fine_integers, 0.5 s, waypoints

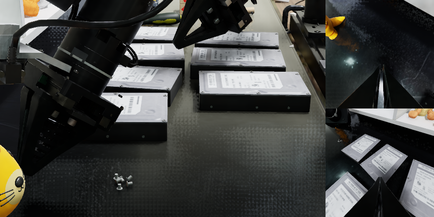R 252 67 69, 65 47 -59, 59 -81 0, 0. L 379 390 29, 47 36 -81, 60 -80 -1, 5. Camera 209 866 270, 8 -93 -36, -100 -9 0
25199,6679,6881,-24514,-7921,-12410,0,37877,39026,2903,-26680,-8770,-8645,489

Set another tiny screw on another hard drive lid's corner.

25189,6673,6873,-24539,-7933,-12392,0,38185,38798,5184,-26034,-9287,-9203,178
